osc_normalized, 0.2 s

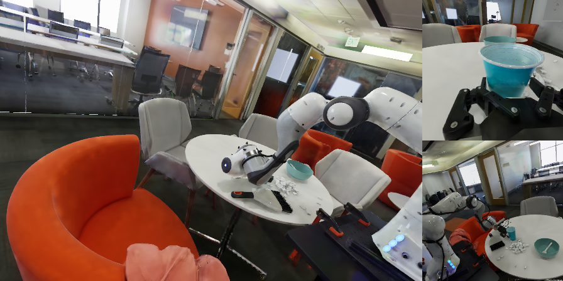R 591 -33 54, 11 -97 -22, -99 -11 -1, 88. Camera -75 892 558, 75 -56 -37, -48 -83 30

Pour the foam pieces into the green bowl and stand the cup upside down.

[0.000, 0.002, -0.002, -0.002, 0.002, -0.004, -1.00]
